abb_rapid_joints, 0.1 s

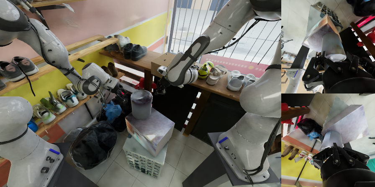R joints -9 30 41 -145 -1 183 -71, 403 -142 11, 8 39 -92, -99 -8 -12, 0. L joints 13 43 -42 -141 20 191 46, 390 83 2, 6 -56 -83, 100 9 1, 88. Camera -235 0 624, 73 -3 -69, -6 -100 -2
T_ROB_R: MoveAbsJ [-9.3,30.0,40.5,-145.0,-0.9,183.3,-71.3], vmax, fine, tool0;
T_ROB_R: g_MoveTo 0.0;
T_ROB_L: MoveAbsJ [12.8,42.8,-42.5,-141.1,20.4,191.0,45.7], vmax, fine, tool0;
T_ROB_L: g_MoveTo 88.1;

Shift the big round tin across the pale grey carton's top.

T_ROB_R: MoveAbsJ [-7.0,36.5,37.8,-140.8,-1.5,183.4,-72.2], vmax, fine, tool0;
T_ROB_R: g_MoveTo 0.4;
T_ROB_L: MoveAbsJ [7.9,47.6,-38.2,-137.1,20.7,192.2,47.8], vmax, fine, tool0;
T_ROB_L: g_MoveTo 88.8;
